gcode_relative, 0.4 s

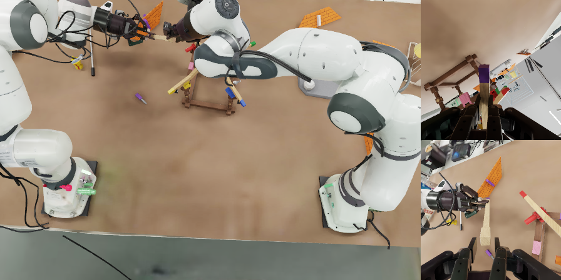R 454 150 304, 34 50 -80, 11 -86 -50, 32. L 572 261 158, -6 -95 -31, 81 -22 54, 14. Camera -262 -6 1205, 35 0 -94, 5 -100 2

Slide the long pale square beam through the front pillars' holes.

T1 G91 G1 X4.0 Y5.4 Z-8.9 A0.0 B0.0 C0.0 S32.4
T2 G91 G1 X0.0 Y0.0 Z0.0 A0.0 B0.0 C0.0 S0.3
